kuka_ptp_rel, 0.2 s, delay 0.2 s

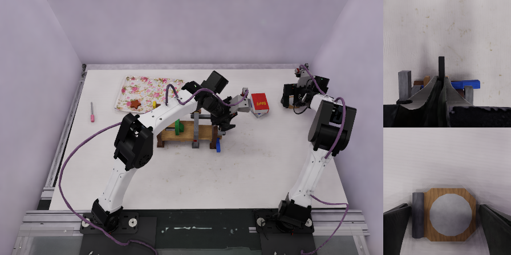R joints -20 130 88 -3 -21 -18, 544 -449 20, 76 10 -64, 13 -99 0, 85. L joints -44 128 118 -46 31 37, 335 -120 133, -2 -70 -71, -100 2 1, 7. Camera -189 24 952, 53 -1 -85, 0 -100 0

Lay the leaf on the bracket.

R: PTP_REL {A1 0.16, A2 0.03, A3 -0.02, A4 0.09, A5 0.18, A6 0.03}
R: GRIP(86.0)
L: GRIP(0.0)
